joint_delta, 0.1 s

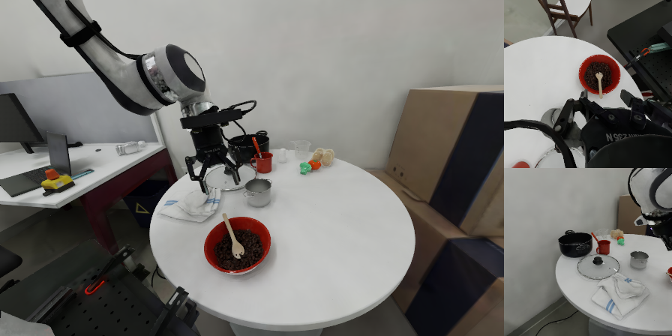R joints 20 8 -18 -140 -30 128 -33, 406 -74 160, -26 -43 -87, -84 54 -1, 74. Camera 133 -346 399, 75 49 -44, 51 -86 -7

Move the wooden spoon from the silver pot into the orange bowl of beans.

R503498504500510489500510
